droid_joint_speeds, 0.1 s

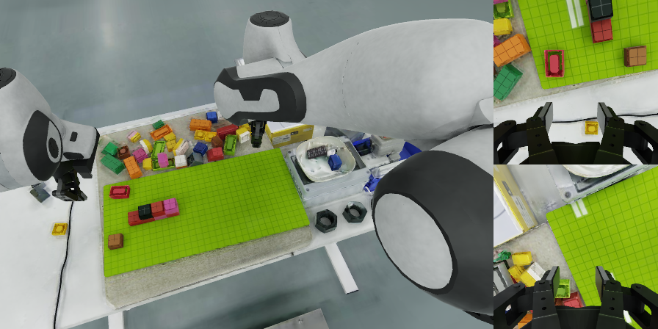R joints 5 25 1 -104 1 131 74, 651 -172 173, 3 2 -100, -92 39 -2, 40. L joints -2 18 3 -115 -1 136 59, 617 264 173, 6 1 -100, -97 22 -5, 49. Camera 150 0 809, 54 -15 -82, -27 -96 0

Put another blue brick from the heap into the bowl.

[0.16, 0.29, -0.01, 0.39, 0.01, -0.09, 0.44, 0.53, -0.02, 0.00, 0.02, 0.00, -0.01, 0.00, 0.00, 0.42]
